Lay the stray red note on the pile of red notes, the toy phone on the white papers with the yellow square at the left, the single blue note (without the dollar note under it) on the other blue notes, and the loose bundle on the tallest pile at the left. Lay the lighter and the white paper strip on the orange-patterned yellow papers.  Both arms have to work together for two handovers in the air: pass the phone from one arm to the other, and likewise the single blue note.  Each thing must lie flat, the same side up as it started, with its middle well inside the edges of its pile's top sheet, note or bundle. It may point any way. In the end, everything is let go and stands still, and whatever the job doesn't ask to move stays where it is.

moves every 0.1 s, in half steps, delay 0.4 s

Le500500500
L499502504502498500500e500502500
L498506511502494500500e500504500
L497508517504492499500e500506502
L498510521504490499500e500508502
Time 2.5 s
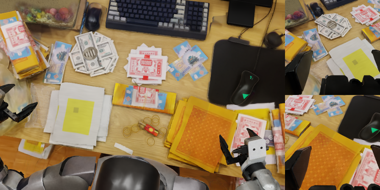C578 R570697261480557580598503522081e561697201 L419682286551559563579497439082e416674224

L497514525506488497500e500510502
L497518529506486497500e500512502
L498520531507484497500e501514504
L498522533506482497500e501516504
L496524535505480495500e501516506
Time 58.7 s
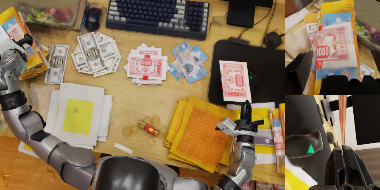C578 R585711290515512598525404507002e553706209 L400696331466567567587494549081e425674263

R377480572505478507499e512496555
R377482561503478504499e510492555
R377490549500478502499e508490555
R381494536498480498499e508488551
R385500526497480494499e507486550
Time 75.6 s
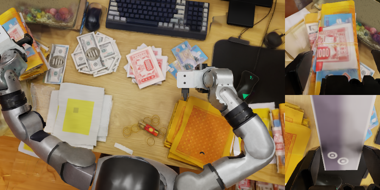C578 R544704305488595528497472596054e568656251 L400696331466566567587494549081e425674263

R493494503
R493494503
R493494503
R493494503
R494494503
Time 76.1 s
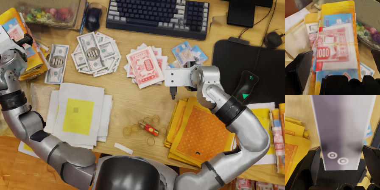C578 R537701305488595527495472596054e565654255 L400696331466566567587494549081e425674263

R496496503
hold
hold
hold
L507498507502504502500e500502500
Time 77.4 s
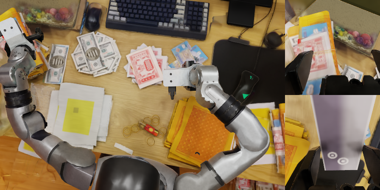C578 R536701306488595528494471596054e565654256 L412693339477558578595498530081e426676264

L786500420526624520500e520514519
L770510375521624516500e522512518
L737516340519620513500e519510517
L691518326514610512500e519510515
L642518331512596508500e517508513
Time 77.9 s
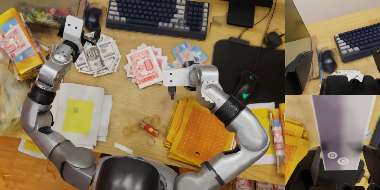C578 R536701306488595528494471596054e565654256 L465689344536540584588516455081e429678268

L596514360509574506500e514506510
L556508406507548503500e509504506
L528500454502524500500e507502505
L512496486502508498500
L506492497
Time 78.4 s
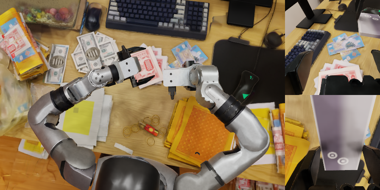C578 R536701306488595528494471596054e565654256 L509693311585539534524528407081e433680271

L506492499
L504492501
L505494503
L503494504
L501494504
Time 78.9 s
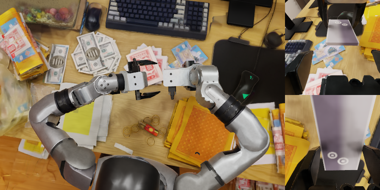C578 R536701306488595528494471596054e565654256 L513694302589540521509529405081e434681271

L500494502
L500496502
hold
hold
hold
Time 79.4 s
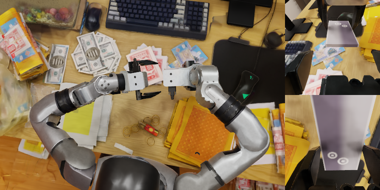C578 R536701306488595528494471596054e565654256 L514694302589540521509529405081e434681272

L512506500500500500495
L523512502500500500495
L525518502
L519520503
L514518501
L511514502
L509514502
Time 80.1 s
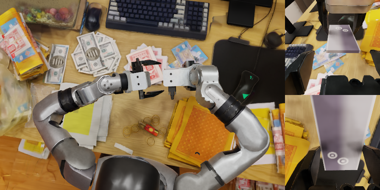C578 R536701306488595528494471596054e565654256 L517693303590538521510530405077e436682273

L511512502
L511512502
L511512502
L506510501
L502508500
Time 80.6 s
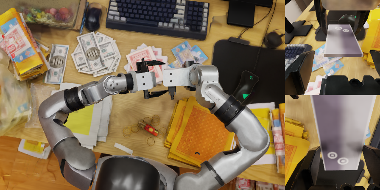C578 R536701306488595528494471596054e565654256 L520696303590538521510530405077e439684274

L500506498
L500506498500502502466
L500506498500502502466
L502504498500502502479
L500504498500500502488
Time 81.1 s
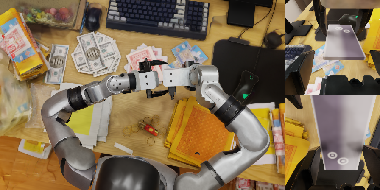C578 R536701306488595528494471596054e565654256 L522697304590538522510530405077e441684275

L500504498500500502488
L500504498500500502488
hold
hold
hold
hold
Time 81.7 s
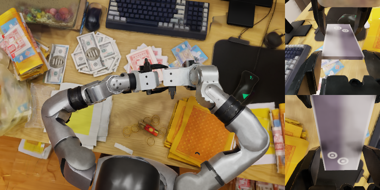C578 R536700306488595529494470595054e565654256 L522697304590538521509530405055e441684275

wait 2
R500500498500500500523
R500500500500500500523
R498500502502500500515 L500496502
L500492502
L500492502
L500492502
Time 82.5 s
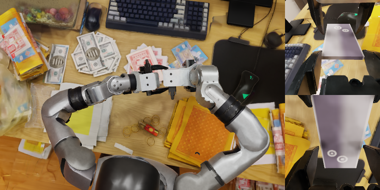C578 R536701305489595528493472596067e565654256 L522698303589540521509531405055e441684275

L500496502
R504490497
R509478494
R512472490
R509480492
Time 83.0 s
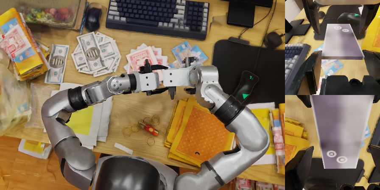C578 R536701306489595528494471595075e565653256 L522698303589540521509531405055e441684275

R508480490
R510476490
R514472489
R509482492
R515486495
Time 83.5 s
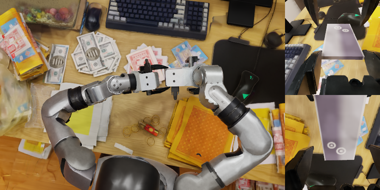C578 R538696305489595529494470595075e566652254 L522697303589539521509531405055e441684275

R522486496
R530482496
R530480496
R530480498
R524486500
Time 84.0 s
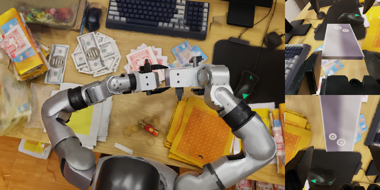C578 R540692303489595528493471595075e567650251 L522697303589539521509531405055e441684275

R516492501
R508496501
R506498501
R506498501
R506498501
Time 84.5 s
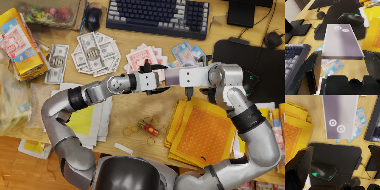C578 R545688302488595528493471595075e568649248 L522697303589539521509531405055e441684275

R506500501
R504500501
hold
hold
hold
hold
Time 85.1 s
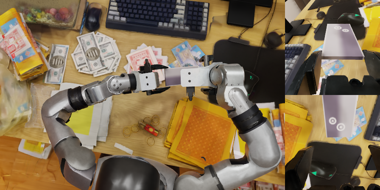C578 R546688303488595528493471595075e568649248 L522697303589539521509531405055e440684275

L500500500498500498490e500502498
L498500500495500495490e497508496
L494502499490500492490e494516491
L489502498485500486490e491522483
L484500499484500481490e488528478
L478500502481498477490e485534472
L468500504481498475490e483538464
L459502508481494473490e482540457
L447504510482492471490e478540449
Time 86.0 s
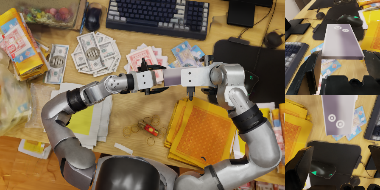C578 R546688303488595528493471595075e568649248 L520699303591536520512523403055e439687273

L435508510484488470490e477538441
L423510510487486472490e476534435
L412514506489484474490e477528429
L400522500492480477490e476524423
L389526494495478483490e476516417
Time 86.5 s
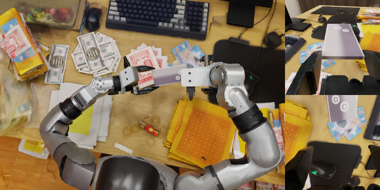C578 R546688303488595528494471595075e568649248 L511702304596521520520503402055e435696263

L383530485498476488490e478508415
L377532474499476494490e480500414
L375532462500476502490e482490414
L377530450501478508490e484482415
L381528441503480514490e487476419
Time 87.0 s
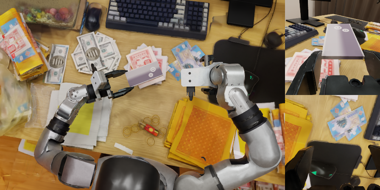C578 R546688303488595528494471595075e568649248 L489709304594507535535487407055e430702245

L388524433501484518490e490470425
L397520428500486520490e493466430
L407514426496488523490e494462436
L417510428496492523490e496460444
L428504432496494523490e497462454
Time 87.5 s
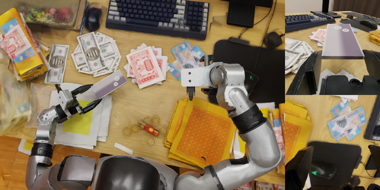C578 R546688303488595528494471595075e568649248 L461717294585511552553487416055e426699226

L442502438494496521490e499464460
L453500446493498520490e500468467
L466500458495500515490e500474476
L480502469494500509490e501482484
L490504479495500505490e500488490
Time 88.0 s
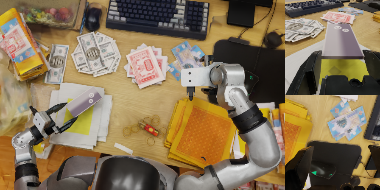C578 R546688303488595528494471595075e568649248 L441719279577525559562496421055e425692214

L497506486
L500506488
L500508488494500499490
L500508488494500499490
L502506487494502499490
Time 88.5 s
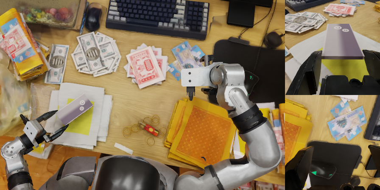C578 R546688303488595528494471595075e568649248 L435718274574532560563501422055e425688210

L502506489
L501502494
L500500498
hold
L500522500
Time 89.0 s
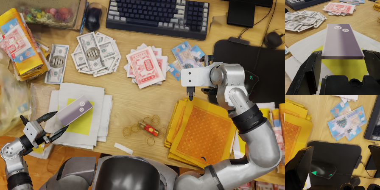C578 R546688303488595528494471595075e568649248 L435719273574533559563500422055e425688210

L500544500
L500546500
L501538496
L501522496
L502510498
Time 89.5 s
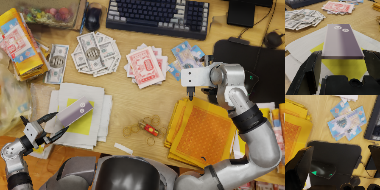C578 R546688303488595528494471595075e568649248 L435721273574533559562499422055e426688210

L502504500500500500516
L504502501500500500516
L502502502500500500511
hold
hold
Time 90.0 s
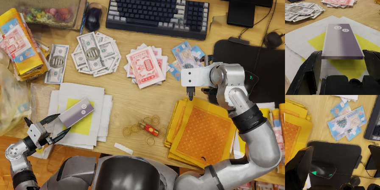C578 R546688303488595528494471595075e568649248 L435726272574533559562499422057e427692212

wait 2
L500484500
L498468498
L493446495500500500481e483450485
L487432496502500502481e481442485
L490450500504500499489
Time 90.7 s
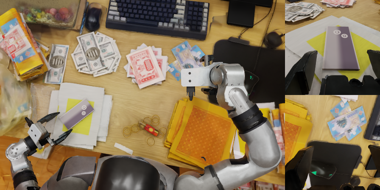C578 R546688303488595528494471595075e568649248 L436726272574534558562499422069e427692212

L495472505506498497500
L497488505
L498494502
L498494502
L496496501
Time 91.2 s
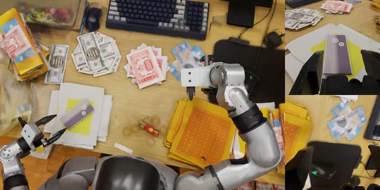C578 R546688303488595528494471595075e568649248 L434718271574535558562498421051e424684209

L498496500
hold
hold
hold
hold
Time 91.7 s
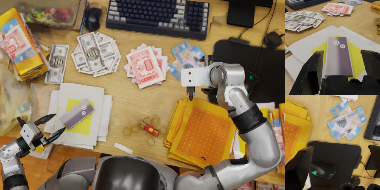C578 R546688303488595528494471595075e568649248 L434717271574533558562499422051e424684209

L512504500498506500500e498500502
L545512502496520499500e496508513
L591524499491542496500e493516526
L632532490487562496500e489524541
L655536471488578500500e489526549
L659534448491588508500e490526555
L648530430496590513500e491522559
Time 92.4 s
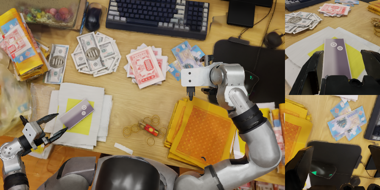C578 R546688303488595528494471595075e568649248 L438717271578533553556498417051e424685211

L625524418501588518500e493516558
L598522415506580521500e496512554
L571518422510568521500e497508547
L547514436511552516500e499504537
L526510456508534511500e498502525
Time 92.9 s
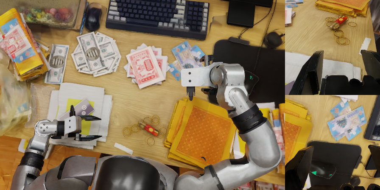C578 R546688303488595528494471595075e568649248 L470723265592538498500495400051e421690222

L514506477503518506500e500502512
L508502490502508502500
L505500495
L506500497
L504500497
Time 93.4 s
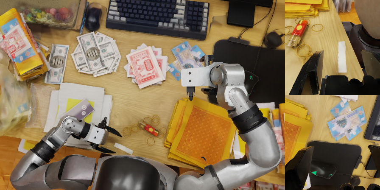C578 R546688303488595528494471595075e568649248 L482725252579550465460498408051e420691230

L504500497
L504498497
L504498499
hold
hold
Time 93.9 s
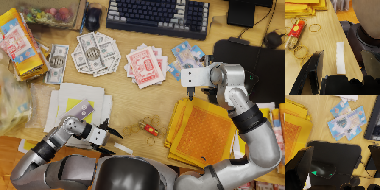C578 R546688303488595528494471595075e568649248 L482726251578551464459498409051e421691231

hold
hold
L507524497500500500486
L517546493500500500486
L517556491498500500488
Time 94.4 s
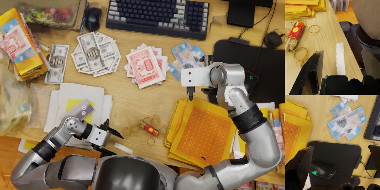C578 R546688303488595528494471595075e568649248 L483725251578551463458499409051e421691231

L510552488498502502494
L504540491
L501532496
L499518496
L500510498
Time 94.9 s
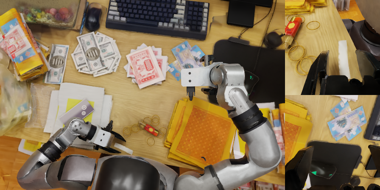C578 R546688303488595528494471595075e568649248 L485732250578550463458499409035e423696231

L495508497496498503467
L495508497496498503467
L495508493495500505482
L495508495495500505487
L495508495495500505488
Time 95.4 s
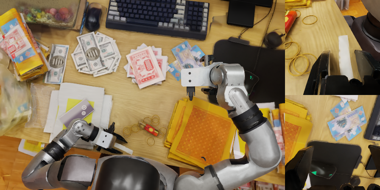C578 R546688303488595528494471595075e568649248 L486736250579550464457501409026e425698231

L495506495496500503488
L495496495
L495486495
L495464495
L500446500
L507430503
L507428503
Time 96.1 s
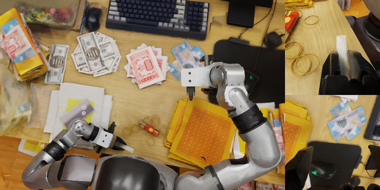C578 R546688303488595528494471595075e568649248 L486736250578550464458500409014e425698231

L507448503
L505472503
L505488505
L503492504
L502494502
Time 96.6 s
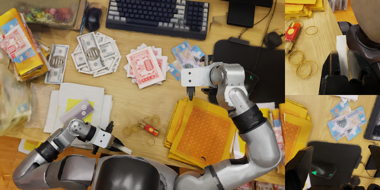C578 R546688303488595528494471595075e568649248 L485726249577552462457497410014e421692231

L502492502
L502494502
L502496502
hold
hold
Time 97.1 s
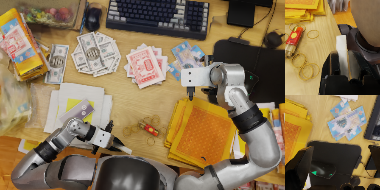C578 R546688303488595528494471595075e568649248 L485724250577551463458498409014e421691231

L503500504e500504502
L513502514497494496490e505512507
L529502527497488493490e513526514
L546504538492482487490e522538522
L559502546489480484490e532548531
L573502552485480483490e542552541
L586500549483484483490e553554553
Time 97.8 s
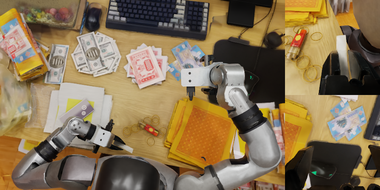C578 R546688303488595528494471595075e568649248 L487723251579549465460500409014e422693232

L599500541481490485490e563548564
L609498529482498489490e572542572
L616498513483506497490e582530578
L618498498489514504490e588518581
L614500481494518511490e590504579
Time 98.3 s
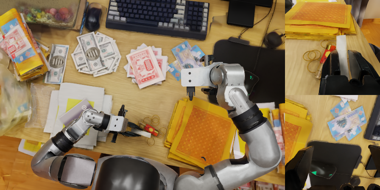C578 R546688303488595528494471595075e568649248 L503722263590535474473499404014e431703241

L606504468501522516490e591490573
L592510460508522521490e587480565
L578514459513522524490e583474554
L560518462517520525490e573470543
L545520469519516523490e561470533
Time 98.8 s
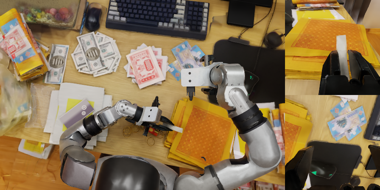C578 R546688303488595528494471595075e568649248 L529719266589530466467493406014e449708258

L531518478517512517490e547474524
L520510486512508512490e531482515
L511504494509504506490e518490507
L506498499506502501490
L505494503
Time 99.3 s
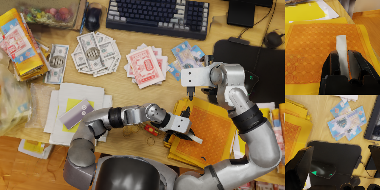C578 R546688303488595528494471595075e568649248 L544721258578547458454496411014e465704269

L507492503
L506492501
L507492503
L505494503
L502496502
